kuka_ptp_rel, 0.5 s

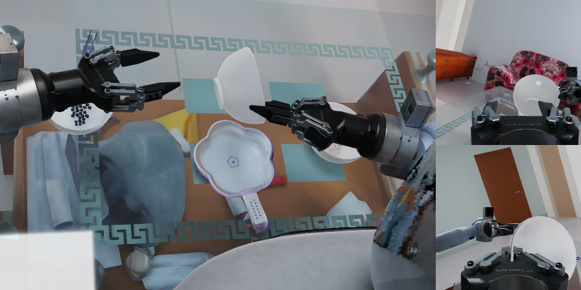R joints -68 55 32 99 40 -18 -69, 390 -105 218, 26 96 -3, 91 -26 -33, 5. L joints 54 -60 -18 -95 -37 18 58, 457 23 207, 30 -95 -5, -91 -30 30, 70. Camera -1 193 878, 42 -30 -85, -13 -95 27

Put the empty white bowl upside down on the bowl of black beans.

R: PTP_REL {A1 -0.85, A2 3.02, A3 -0.84, A4 -1.71, A5 6.92, A6 0.56, A7 1.27}
R: GRIP(0.0)
L: PTP_REL {A1 -4.91, A2 -1.41, A3 3.88, A4 5.11, A5 -0.62, A6 -0.74, A7 6.45}
L: GRIP(65.2)
